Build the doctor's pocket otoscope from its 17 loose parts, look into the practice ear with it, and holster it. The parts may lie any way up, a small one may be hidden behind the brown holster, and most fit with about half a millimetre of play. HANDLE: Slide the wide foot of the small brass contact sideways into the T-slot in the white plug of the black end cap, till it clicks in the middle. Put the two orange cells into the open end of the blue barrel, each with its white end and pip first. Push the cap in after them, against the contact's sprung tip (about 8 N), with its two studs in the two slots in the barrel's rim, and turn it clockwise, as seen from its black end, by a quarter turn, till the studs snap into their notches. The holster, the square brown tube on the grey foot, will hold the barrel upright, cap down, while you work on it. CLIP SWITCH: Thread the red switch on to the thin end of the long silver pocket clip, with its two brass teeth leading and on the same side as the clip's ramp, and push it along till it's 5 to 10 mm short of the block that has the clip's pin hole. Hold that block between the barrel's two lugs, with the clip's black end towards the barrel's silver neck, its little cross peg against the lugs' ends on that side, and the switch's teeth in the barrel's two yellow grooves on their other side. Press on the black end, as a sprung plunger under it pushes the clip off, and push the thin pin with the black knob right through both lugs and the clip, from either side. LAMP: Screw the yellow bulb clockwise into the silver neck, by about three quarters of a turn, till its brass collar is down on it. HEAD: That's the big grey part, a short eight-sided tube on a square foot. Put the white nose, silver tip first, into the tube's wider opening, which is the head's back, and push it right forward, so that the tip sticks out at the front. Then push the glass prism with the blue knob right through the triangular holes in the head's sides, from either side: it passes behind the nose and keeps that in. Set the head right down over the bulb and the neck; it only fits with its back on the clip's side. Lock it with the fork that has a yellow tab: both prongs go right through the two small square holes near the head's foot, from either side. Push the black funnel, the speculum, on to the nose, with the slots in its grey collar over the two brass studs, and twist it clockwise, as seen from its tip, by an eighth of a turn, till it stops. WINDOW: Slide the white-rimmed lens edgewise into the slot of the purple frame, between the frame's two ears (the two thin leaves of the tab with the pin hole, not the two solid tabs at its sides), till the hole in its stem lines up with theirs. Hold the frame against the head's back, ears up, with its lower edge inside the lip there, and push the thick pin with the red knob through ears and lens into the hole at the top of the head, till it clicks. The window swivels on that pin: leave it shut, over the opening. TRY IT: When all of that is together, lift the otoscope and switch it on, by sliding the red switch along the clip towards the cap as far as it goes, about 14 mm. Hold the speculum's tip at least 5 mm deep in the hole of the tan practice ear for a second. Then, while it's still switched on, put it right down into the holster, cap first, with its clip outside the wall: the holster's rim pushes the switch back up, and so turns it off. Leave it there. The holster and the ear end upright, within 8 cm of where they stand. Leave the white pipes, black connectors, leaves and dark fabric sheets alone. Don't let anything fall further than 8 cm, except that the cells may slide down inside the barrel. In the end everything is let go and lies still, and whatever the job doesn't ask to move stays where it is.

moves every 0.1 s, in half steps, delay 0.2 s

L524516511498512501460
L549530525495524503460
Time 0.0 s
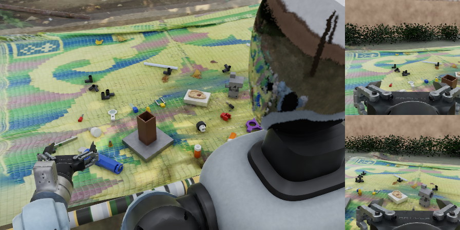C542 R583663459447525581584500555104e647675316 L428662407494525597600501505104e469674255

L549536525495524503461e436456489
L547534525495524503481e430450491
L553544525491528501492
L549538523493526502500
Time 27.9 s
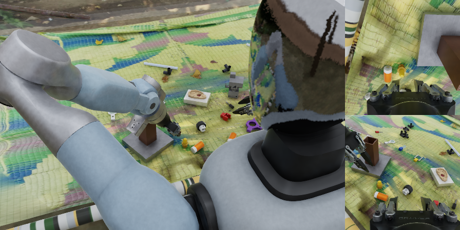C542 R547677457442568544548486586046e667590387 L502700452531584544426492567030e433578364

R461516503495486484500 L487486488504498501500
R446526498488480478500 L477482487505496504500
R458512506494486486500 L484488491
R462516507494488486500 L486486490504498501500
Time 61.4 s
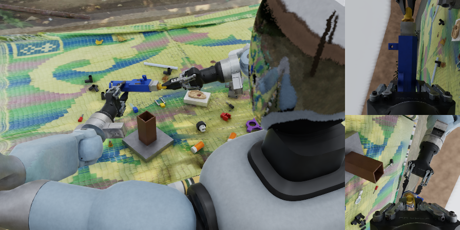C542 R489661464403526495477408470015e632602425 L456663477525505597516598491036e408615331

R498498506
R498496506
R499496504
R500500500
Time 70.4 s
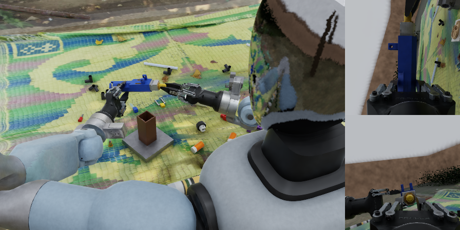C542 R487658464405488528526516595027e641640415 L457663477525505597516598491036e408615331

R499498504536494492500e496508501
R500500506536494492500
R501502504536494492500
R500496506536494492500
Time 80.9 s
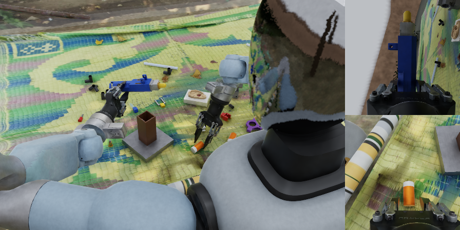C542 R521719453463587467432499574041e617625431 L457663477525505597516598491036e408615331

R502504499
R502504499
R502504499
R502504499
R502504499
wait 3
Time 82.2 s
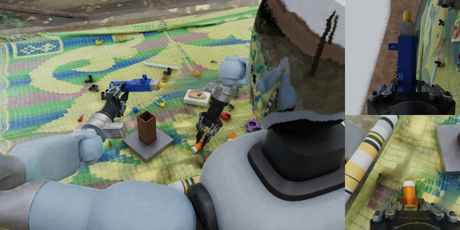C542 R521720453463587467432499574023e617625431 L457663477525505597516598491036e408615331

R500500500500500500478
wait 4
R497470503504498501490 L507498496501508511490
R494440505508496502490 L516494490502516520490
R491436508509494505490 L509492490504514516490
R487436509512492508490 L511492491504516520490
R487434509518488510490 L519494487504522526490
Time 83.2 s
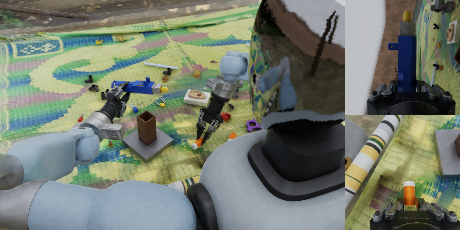C542 R521713454463587469431497573023e619622431 L459663476531506595508599491036e408614330

R477426514524486511490 L517490486504524526490
R476428511524484511490 L515490486504524526490
R478434510524484511490 L514490488504524528490
R479434514526486512490 L514490488506522529490
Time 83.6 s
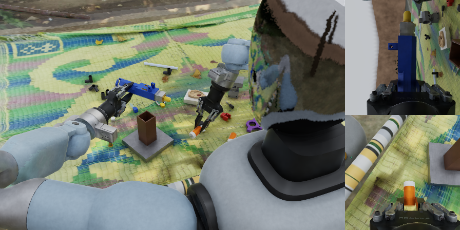C542 R519702456460589477426483566023e623616430 L464662473545510589489599495036e408611329

R478436512525484514490 L516490488506522529490e499492496
R478436510523484513490 L521492486504524528490e501492498
R480436511524486511490 L516486488506524527490
R478434512526484512490e515496492 L516486488506524527490
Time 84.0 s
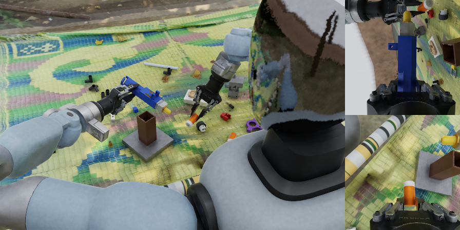C542 R515690459454588488422467553023e627612428 L469661469557518580467595502036e408607329

R478434512524484511490e514500494 L518486489504524526490
R478438510522486511490 L519488487504524526490
R480440511524486511490 L518488489506522527490
R478434512525484514490 L518490489506522529490
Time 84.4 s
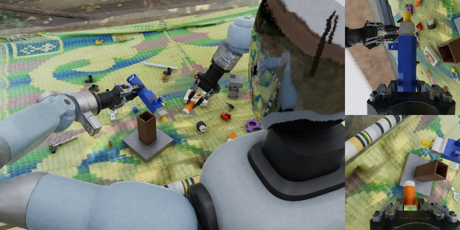C542 R512679462448586498420453538023e630610427 L474659466566528569451586513036e409604330

R480436511526484512490 L521490487506524529490
R480436511524486511490 L521488487506524527490
R480434511524484511490 L519490487504524526490
R481436513526484512490e510504495 L519490487504524528490
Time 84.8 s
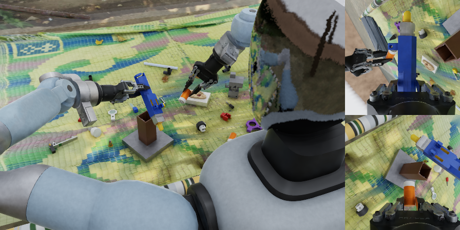C542 R508667465441581507422441520023e633608425 L479658462571540559437573526036e410599333

R479436513526486512490e510508495 L521488487506524529490
R479438508521486513490 L521486487506524529490
R481440509521486513490 L519488487504524528490e523446526
R483442514522486511490 L518490489505522525490e527442527
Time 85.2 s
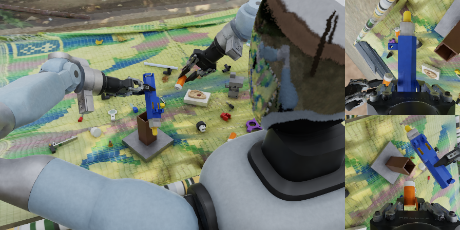C542 R504655468434574514426433500023e635608424 L483657458571553547430558540036e412593337

R488460507515490507490 L508494494503514518490
R486466504513494506490 L506496494502512515490
R487466502515492507490 L507496492503514518490
R485464500515492507490 L511494493504514516490e526452516
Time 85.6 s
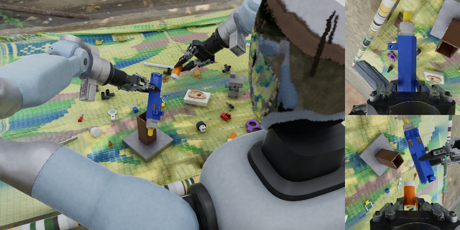C542 R501647470428567517430430486023e636607423 L487656455568562539428546552036e417584341

R491474501509494505490 L507496496503508511490e528452513
R489482495507494504490 L503500497501506511490
R489484495509496505490 L504500493501508511490
R488486492509496505490e502512501 L506498494501510511490
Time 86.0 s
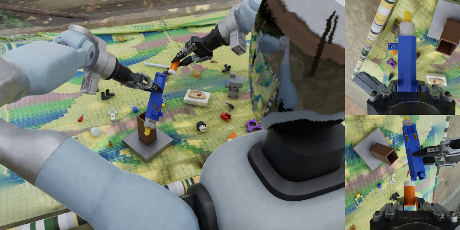C542 R499643471425564519434429477023e636607423 L489656454565567535428539558036e420578344

R488490490507496504490e499514502 L506496494501508511490e528460511
R486490490505494504490 L506498495503508511490e532454512
R488490492505494504490 L502498494503508511490
R493492496 L499500496500504506490
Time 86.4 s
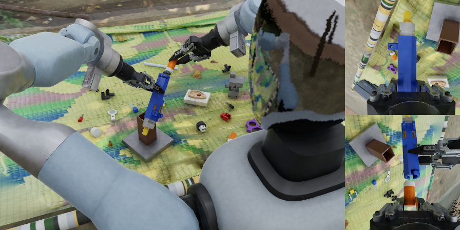C542 R497640470423560520437428471023e637609423 L490655452562572531430533563036e424572346

R497496497
R499496498
R498496499
R498496499
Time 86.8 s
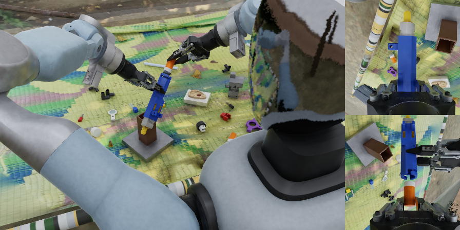C542 R496640469422559520438428468023e637609423 L491655452560574530430530565036e426569346

hold
R500496500
R500496500
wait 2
R499500496503502503490
R501504490506502506490
R500508487
R500504492
R499500498
hold
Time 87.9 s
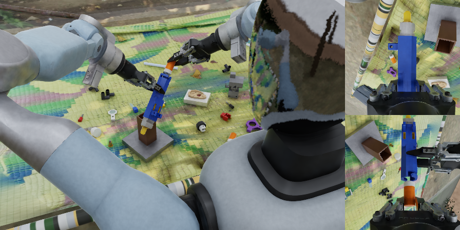C542 R496640468420556522440428467023e639611422 L490655452560574530430530565036e427569346

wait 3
R498500499503500503490
R499502498
R499506496
R499502498
R499502498
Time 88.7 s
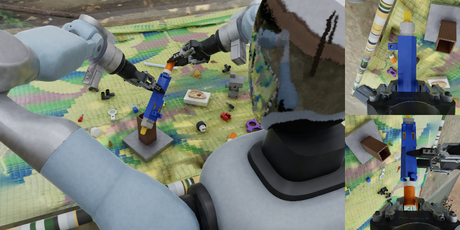C542 R495640467420555523441427466023e639611422 L490655452560574530430530565036e427569346

R499504496
R499504496
R499504498
R499504498
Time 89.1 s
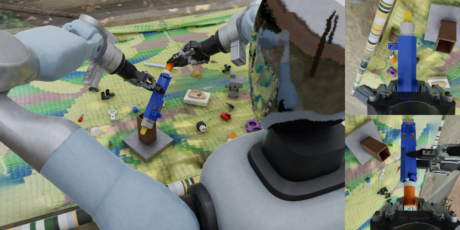C542 R495641467419555523441427466023e639611422 L490655452560574530430530565036e427569346

R499506498
R497506495
R496508493
R495510488
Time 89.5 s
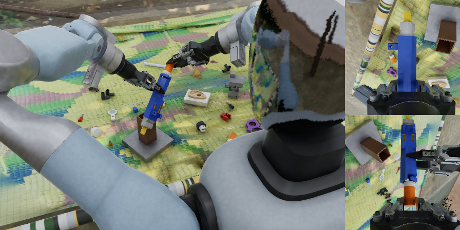C542 R495641466419555523441427466023e639611422 L490655452560574530430530565036e427569346

R495512488
R494512486
R493514483
R493514481 L504498501
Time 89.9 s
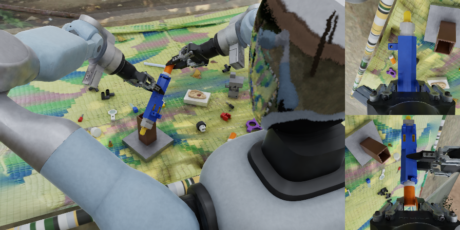C542 R494642466420554524441427466023e639612422 L490656452560574530430530565036e427569346

R492516479 L504496501
R492512485
R493508488
R497506491
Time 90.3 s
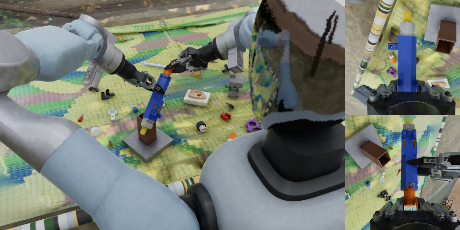C542 R493644464420555523441427466023e639612422 L490655452560574530430530565036e427569346

R497502495
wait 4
R499500498498498499514
R499500498498498499509
R499498502500500500507
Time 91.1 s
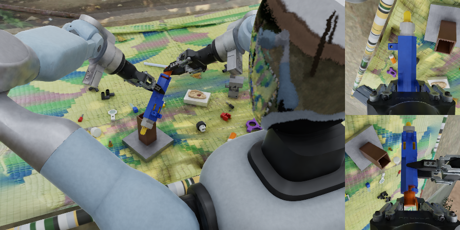C542 R493645462420555523441427466023e639613422 L490655452560574530430530565036e427569346

R503498505
R503498505
R503498505
R503498505
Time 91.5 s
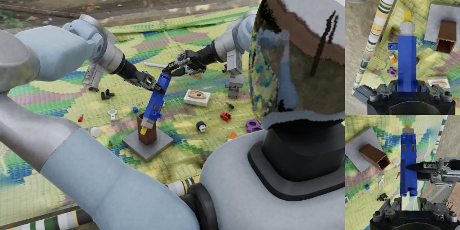C542 R492646461419555522441427466031e638613422 L490655452560574530430530565036e427569346

R503498505
R501498502
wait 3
R528490511499502498524
R554480521495506494524
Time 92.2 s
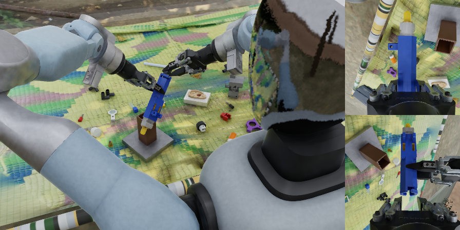C542 R493645462419555522441427466031e639612422 L490655452560574530430530565036e427569346

R561474527495508494516
R547510525492508491500
R542544526487512488500
R540562525484514485500
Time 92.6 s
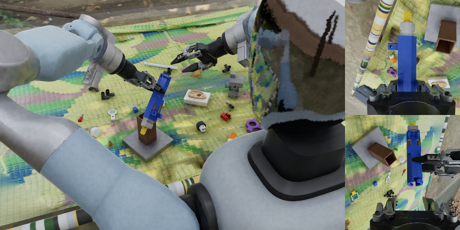C542 R502642465422559523437428470054e643611419 L490655452560574530430530565036e427569346

R526540516490510491500e498514501
R526542512490508491500e497518503
R532554512487510488500
R539564516484514485500
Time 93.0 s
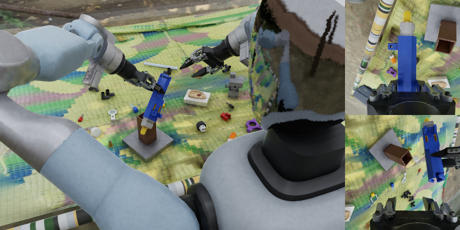C542 R509651469430567524429432481054e643612419 L490655452560574530430530565036e427569346

R524542510488508490500
R525542506491508489500
R538554505486512485500
R546562506484512483500
